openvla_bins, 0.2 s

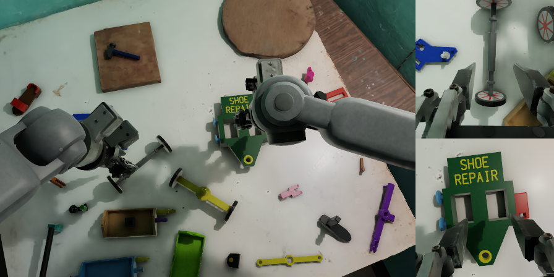R 104 -39 882, -4 4 100, 99 -11 5, 51. L -177 51 861, 20 15 97, 67 70 -25, 44. Camera 922, 0 -33 -94

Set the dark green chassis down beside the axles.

123 127 132 126 128 127 143 127 128 128 128 127 129 127
